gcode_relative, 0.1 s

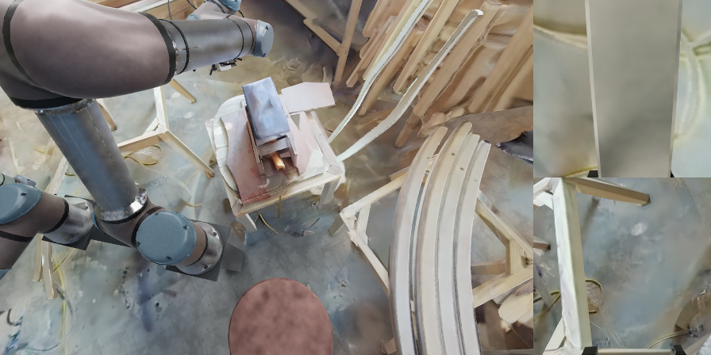R 603 -83 607, -2 53 -85, 26 -82 -51, 52. L 102 752 168, 49 -8 -87, -27 93 -24, 42. Camera -30 -523 1264, 36 17 -92, 21 -97 -10

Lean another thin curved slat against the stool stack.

T1 G91 G1 X-5.7 Y3.3 Z-10.0 A2.8 B-0.7 C2.4 S51.9
T2 G91 G1 X0.0 Y0.0 Z0.0 A0.0 B0.0 C0.0 S1.3
